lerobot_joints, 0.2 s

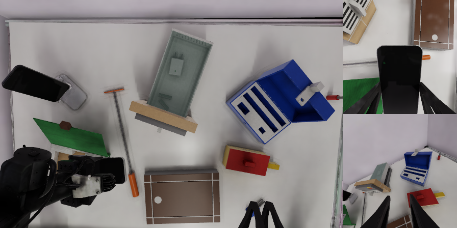R joints 57 82 56 -17 57 60, 307 -174 235, 92 -10 -38, -25 -90 -36, 40. L joints -17 108 87 -62 27 64, 338 216 128, -5 -46 -89, -99 -9 10, 71. Camera 537 8 599, -8 2 -100, 0 -100 -2
{"right_j1.pos": 57.5, "right_j2.pos": 82.0, "right_j3.pos": 56.4, "right_j4.pos": -16.7, "right_j5.pos": 56.5, "right_j6.pos": 60.3, "right_grip.pos": 42, "left_j1.pos": -16.8, "left_j2.pos": 108.2, "left_j3.pos": 86.7, "left_j4.pos": -62.5, "left_j5.pos": 27.3, "left_j6.pos": 64.4, "left_grip.pos": 75}

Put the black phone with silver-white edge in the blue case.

{"right_j1.pos": 68.9, "right_j2.pos": 84.1, "right_j3.pos": 40.0, "right_j4.pos": 19.3, "right_j5.pos": 65.8, "right_j6.pos": 53.2, "right_grip.pos": 42, "left_j1.pos": -23.7, "left_j2.pos": 110.0, "left_j3.pos": 95.2, "left_j4.pos": -57.6, "left_j5.pos": 37.9, "left_j6.pos": 34.1, "left_grip.pos": 63}
